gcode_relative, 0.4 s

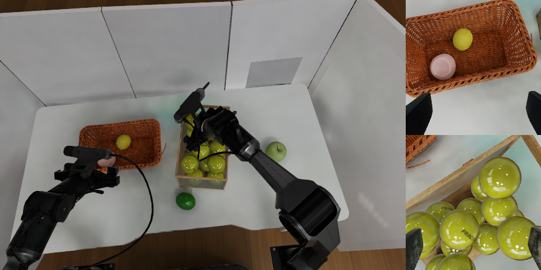R 396 -44 219, 36 23 -91, 72 -68 11, 88. L 286 246 252, 59 -11 -80, -19 -98 0, 87. Camera 28 -35 956, 43 -2 -90, -8 -100 -1

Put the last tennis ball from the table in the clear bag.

T1 G91 G1 X-47.0 Y-64.4 Z58.2 A6.2 B-3.3 C-9.9 S87.8
T2 G91 G1 X0.0 Y0.0 Z0.0 A0.0 B0.0 C0.0 S88.4
